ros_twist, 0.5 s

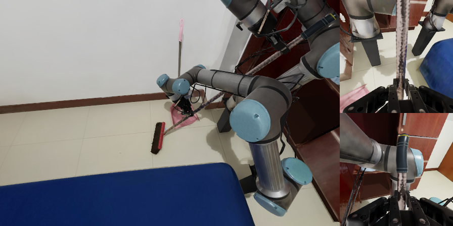R 61 -134 909, -78 32 -54, 32 94 10, 22. L 355 -186 430, -55 27 -79, 32 94 10, 22. Camera 564 330 1266, -7 -54 -84, -99 13 0

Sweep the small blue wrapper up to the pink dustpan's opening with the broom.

right_twist: {linear: {x: -0.006, y: -0.023, z: 0.034}, angular: {x: 0.03, y: 0.07, z: 0.09}}
right_gripper: {position: 0.000}
left_twist: {linear: {x: -0.036, y: 0.017, z: 0.014}, angular: {x: 0.03, y: 0.07, z: 0.09}}
left_gripper: {position: 0.000}
